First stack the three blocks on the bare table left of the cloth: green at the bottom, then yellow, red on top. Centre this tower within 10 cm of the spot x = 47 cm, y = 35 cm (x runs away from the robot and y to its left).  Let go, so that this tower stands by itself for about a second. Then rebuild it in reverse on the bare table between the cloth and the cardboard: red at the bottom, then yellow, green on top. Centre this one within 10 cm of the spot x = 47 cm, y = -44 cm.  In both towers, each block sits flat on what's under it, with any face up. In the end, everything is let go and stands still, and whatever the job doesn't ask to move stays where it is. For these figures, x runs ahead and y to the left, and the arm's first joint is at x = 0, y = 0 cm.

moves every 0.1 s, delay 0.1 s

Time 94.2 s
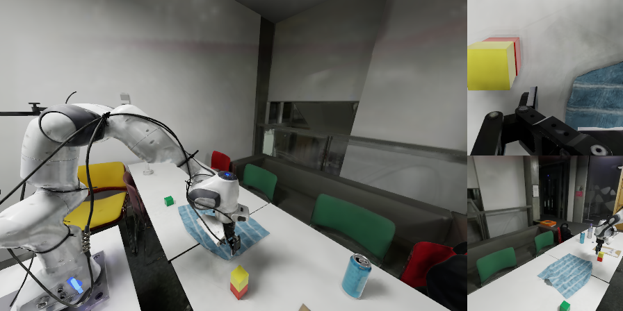C518 R495648377499600503432497573088e398516363

R457493527497501499500
R457493527496501499500
R457493527496501499500
R458493527497502499500
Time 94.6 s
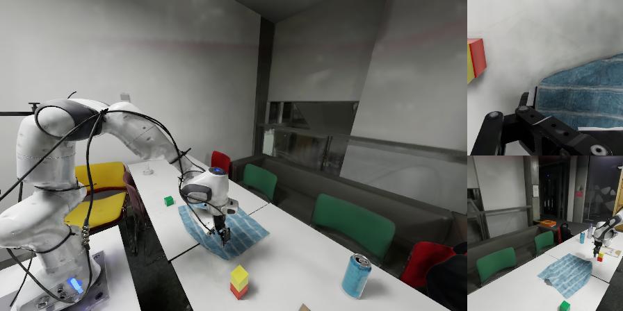C518 R486648386499600503432497573088e393514365

R458493527497502499500
R459493527497502499500
R460493526497501498500
R460493526497501498500
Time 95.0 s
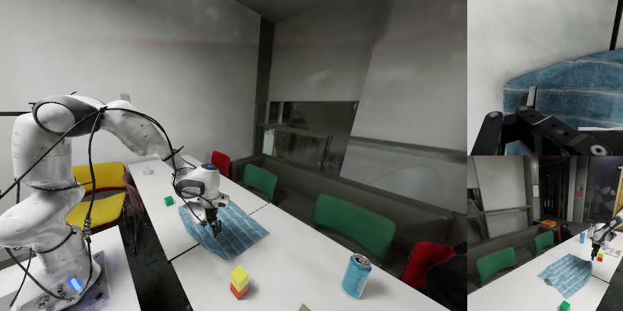C518 R475649398498600503432497573088e388511367

R459494527497501498500
R460494525497502498500
R461494526497502498500
R461494526497502498500
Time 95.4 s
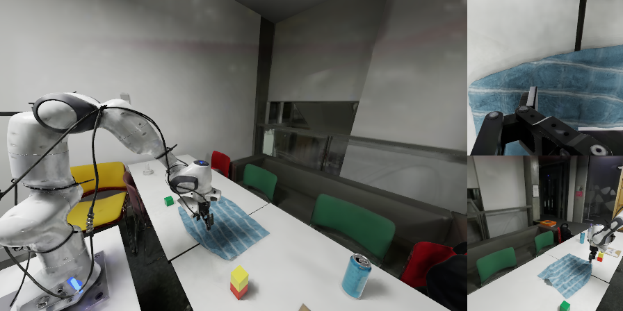C518 R464649409498600502432497573088e384510369

R462494525497501498500
R462495525497501498500
R462495526497501498500
R464495525497502498500
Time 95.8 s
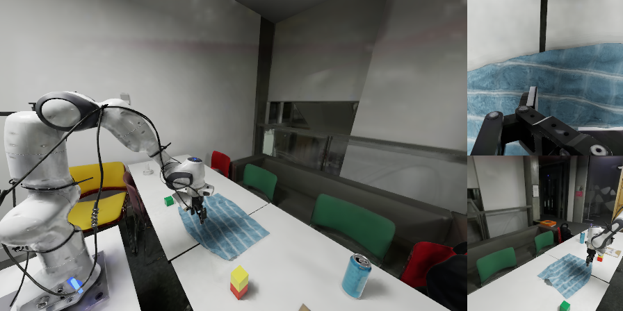C518 R454650420498600502432497573088e380509371

R464495525498502498500
R464495525498501498500
R465496524498501498500
R464496525498501497500
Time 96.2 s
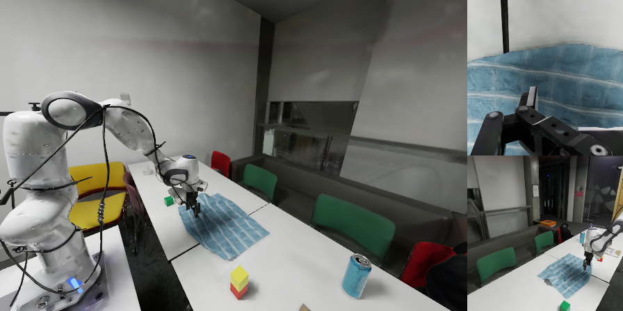C518 R445650430498600502432497573088e378509373

R464496526497502497500
R465496525497502497500
R465496525497502498500
R466497525498501498500
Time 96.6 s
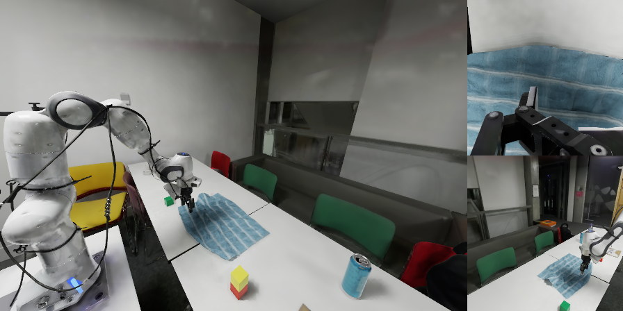C518 R434651441498600502432497573088e376509376

R468498525498501498500
R469499526498501497500
R470499528498502497500
R471500529498502498500
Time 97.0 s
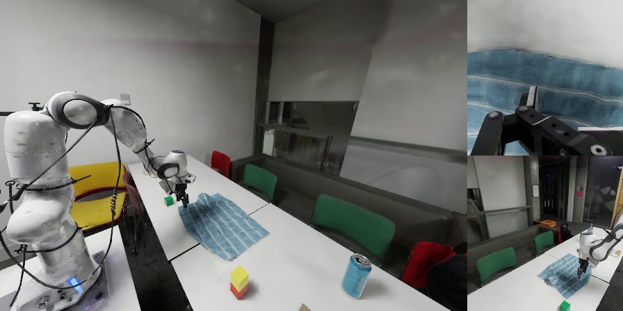C518 R424650450498600502432497573088e373509378

R471501531498502498500
R472502533497501498500
R473503533497501498500
R472503533497501498500
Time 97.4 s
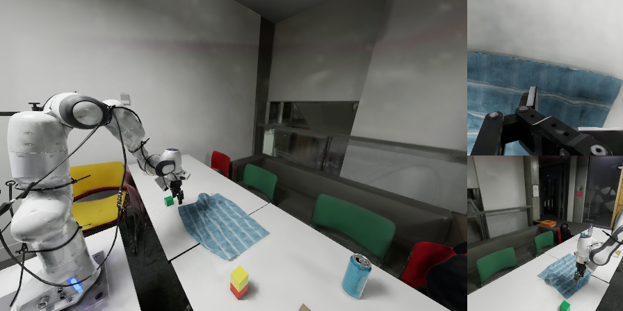C518 R414651460499600503432497573088e372509381

R472503533497502499500
R473502532497502499500
R473502531497501498500
R474502531496501498500
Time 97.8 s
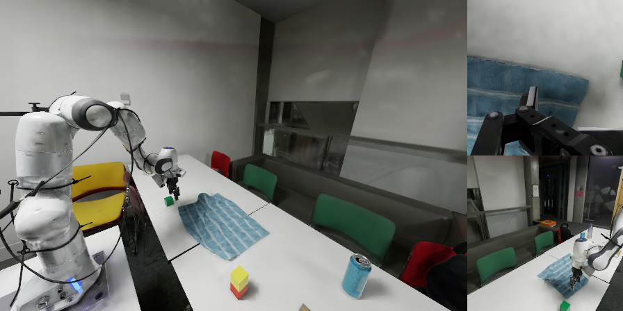C518 R404652471498600504432496573088e373511386

R473503531496501498500
R473503531496502498500
R483502521496502498500
R485504518495502498500
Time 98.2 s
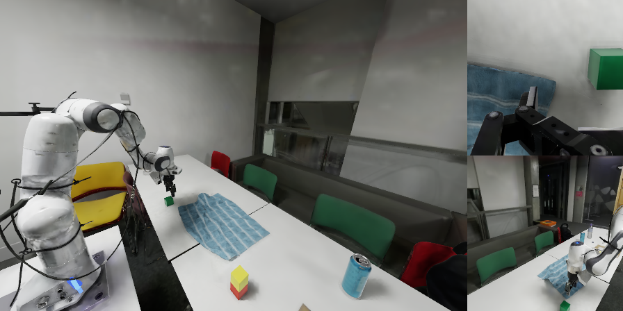C518 R396652480498600504432496573088e373514390

R488504516495501498500
R488504516496501498500
R492503512496501497500
R494505509496501497500
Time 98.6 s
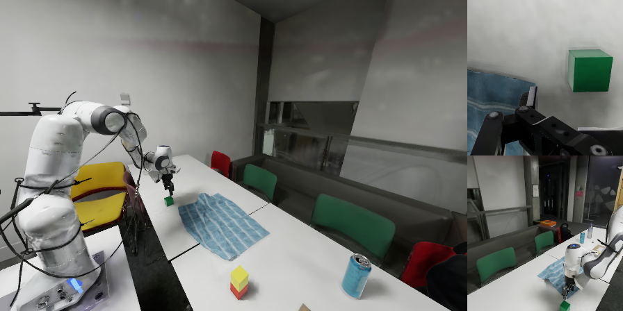C518 R389654487497600503432496573088e373516395

R496506506496502497500
R497506505496502497500
R498506504496501497500
R499505503496501497500
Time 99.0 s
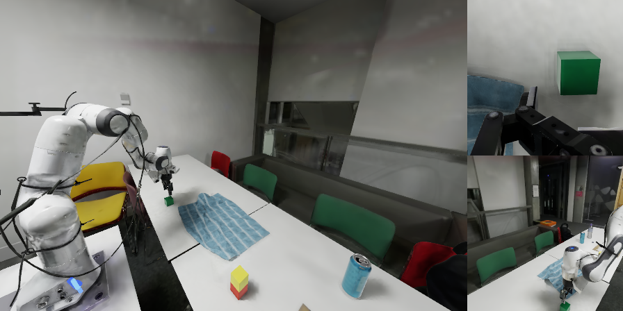C518 R387656490497600503432496574088e374518398

R500505503496501497500
R500505503497501496500
R501504502497501496500
R502502500497501496500
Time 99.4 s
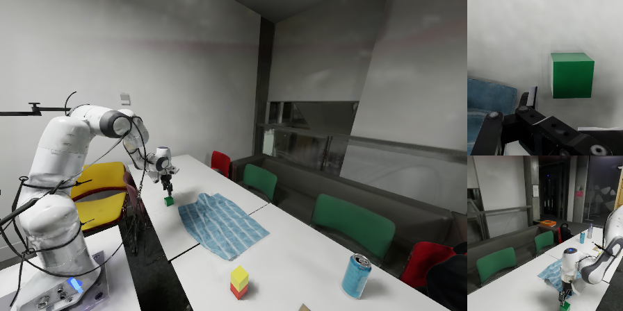C518 R385658492497600503432496573088e374520400

R504500499497501496500
R505499498497501496500
R506499498497502496500
R505499497497501497500
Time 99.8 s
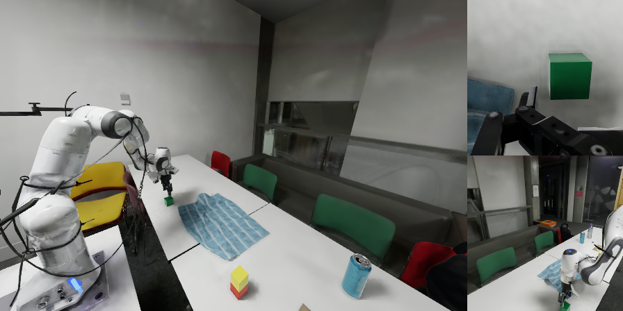C518 R385658493498600502432497573088e374520401

R503499498498501498500
R502499498
hold
hold
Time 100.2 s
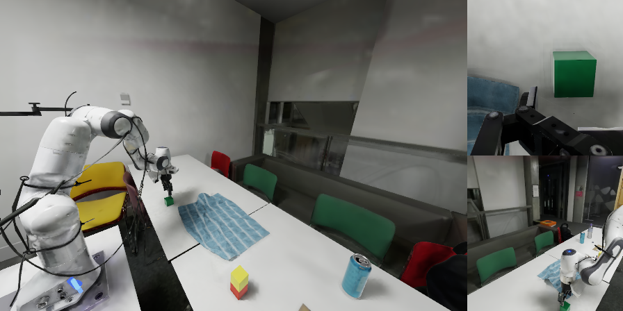C518 R386658492500600500433500574088e374520401

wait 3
R499512499
R500523499
R499530499
R499532501
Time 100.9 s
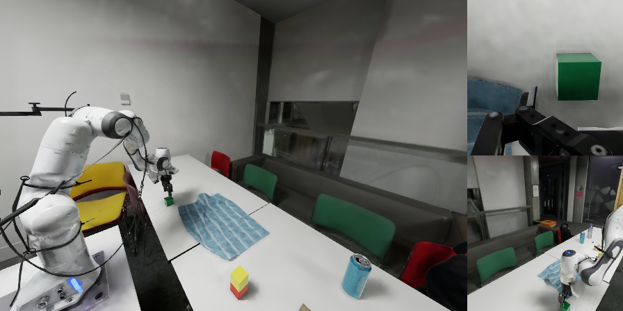C518 R386661491500600499433501574088e374521402

R499525503
R499520505
R500516507
R500514507
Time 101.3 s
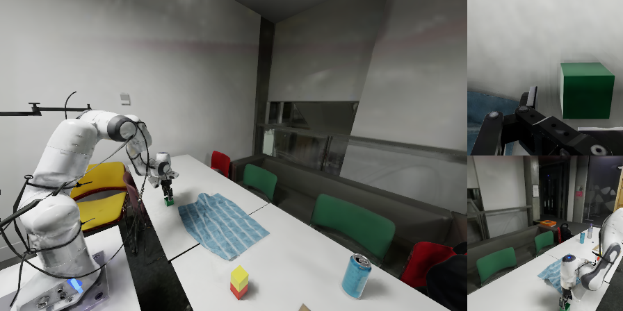C518 R386667490500600498433502574088e375524405

R500514507
R500514506
R499513506
R499513506
